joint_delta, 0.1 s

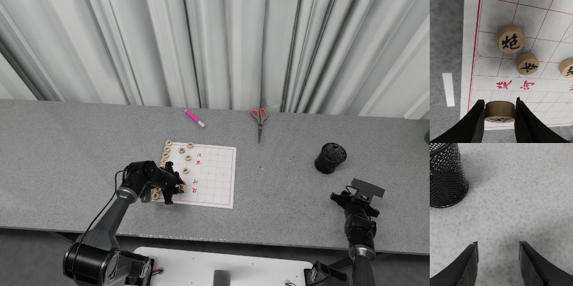R joints -22 55 -27 -1 18 -1, 256 -414 78, 70 -29 -65, -38 -93 1, 36. L joints -10 73 -54 -23 60 -99, 251 189 75, 19 -39 -90, 98 13 15, 25. Camera -116 43 905, 56 3 -82, 6 -100 0

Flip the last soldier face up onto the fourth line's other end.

R500500500500500500499 L506526518497535490493
